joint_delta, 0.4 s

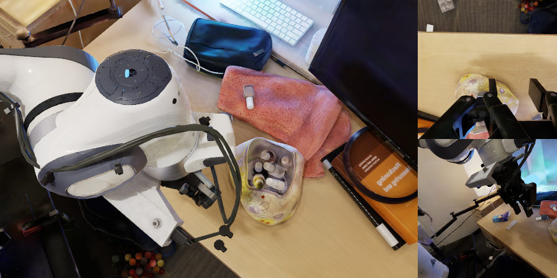R joints 4 -10 -14 -138 -8 134 -29, 488 -98 278, 9 -8 -99, -39 92 -10, 43. Camera 423 -293 923, 20 38 -90, 89 -46 0

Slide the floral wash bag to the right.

R507616505573478568467501
